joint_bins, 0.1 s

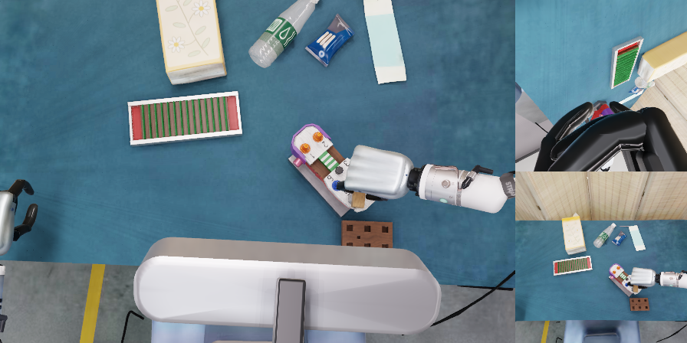R joints 59 -61 -7 -69 -134 64 36, 355 -188 163, -44 11 -89, 27 96 -1, 23, tips -22 103 111, -42 122 137, -43 79 92, -54 79 74, -68 84 61. L joints -11 -69 8 -91 79 95 7, 320 420 187, 42 -61 -67, 88 9 47, 17, tips 29 97 114, 53 115 133, 49 78 87, 63 78 74, 72 83 55. Camera 209 1 1117, 19 1 -98, 3 -100 0

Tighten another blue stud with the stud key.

130 118 125 150 122 143 137 71 128 128 128 128 128 128 128 128 128 128 128 128 128 128 128 128 128 128 128 128 128 128 46 128 128 128 128 128 128 128 128 128 128 128 128 128 128 128
